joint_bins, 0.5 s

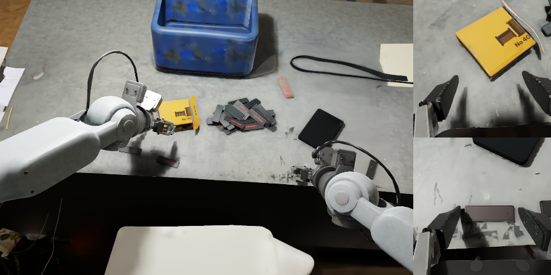R joints -8 26 -44 99 109 -23 47, 587 -328 7, 58 -8 -81, -14 -99 -1, 77. L joints -24 -61 75 -71 -109 33 -21, 719 89 53, 53 -22 -82, -39 -92 0, 80. Camera 145 1 850, 55 -5 -83, -3 -100 4

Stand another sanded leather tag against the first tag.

129 129 128 128 130 127 130 139 119 157 144 92 115 111 113 194
